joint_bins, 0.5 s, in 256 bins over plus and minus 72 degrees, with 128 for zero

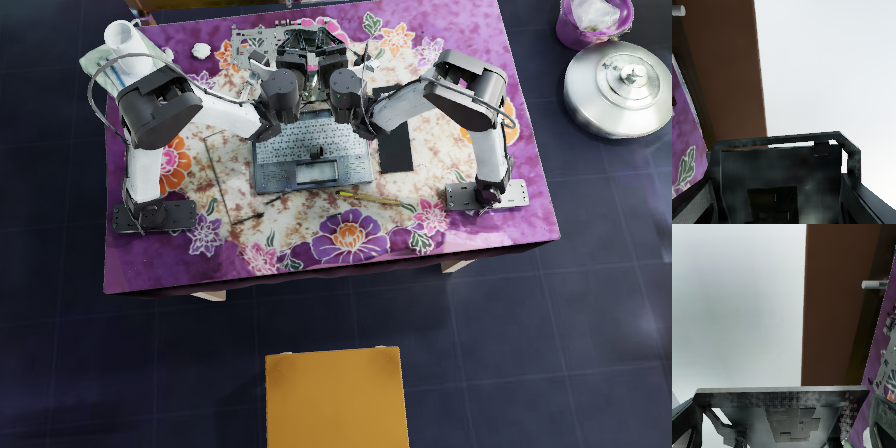R joints 64 116 56 59 51 92, 334 -28 182, 98 22 -1, -2 1 -100, 83. L joints -63 118 58 58 -53 -90, 345 32 180, 99 -17 -2, 1 -2 100, 59. Camera -312 -16 987, 26 -2 -96, -7 -100 0

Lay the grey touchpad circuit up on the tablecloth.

128 128 128 128 128 128 136 128 128 128 128 128 128 125
